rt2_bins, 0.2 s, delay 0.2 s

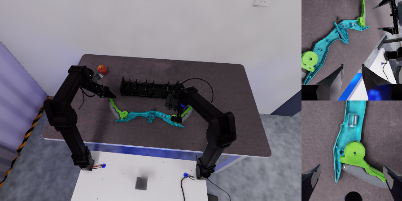R 311 -173 104, 10 10 -99, 97 -23 8, 92. L 325 198 215, -4 -80 -60, -42 -53 74, 29. Camera -180 -47 941, 57 4 -82, 7 -100 0

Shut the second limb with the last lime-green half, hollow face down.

1 128 128 128 128 128 128 0 128 128 128 128 128 128 173
